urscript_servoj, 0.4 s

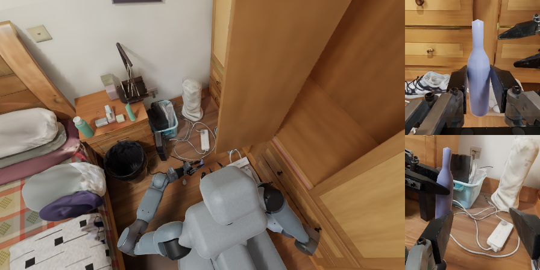R joints -109 66 13 127 -7 1 17, 355 -135 373, 97 18 -18, 21 -95 22, 63. L joints 42 -49 17 -93 -35 -3 46, 401 -74 372, 9 -98 -17, -100 -9 -1, 24. Camera -100 143 1632, 47 -21 -86, -40 -92 0
servoj([-1.8980, 1.1584, 0.2326, 2.2200, -0.1249, 0.0180, 0.2907]) # right
rq_move(97) # right
servoj([0.7265, -0.8613, 0.3040, -1.6313, -0.6128, -0.0608, 0.8002]) # left
rq_move(195) # left

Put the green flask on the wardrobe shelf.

servoj([-1.8533, 1.1552, 0.2215, 2.1943, -0.0058, 0.0182, 0.2035]) # right
rq_move(94) # right
rq_move(255) # left
